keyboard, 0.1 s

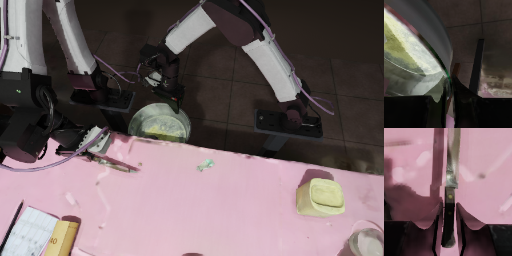R -283 585 240, 41 89 -17, -26 -7 -96, 17. L -60 698 471, -13 96 -27, 45 30 84, 6. Camera 637, 0 87 49, 100 0 0

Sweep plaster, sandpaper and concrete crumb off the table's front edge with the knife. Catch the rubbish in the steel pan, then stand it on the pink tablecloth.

R> d1 f7 w3 j1 x17 L> x6
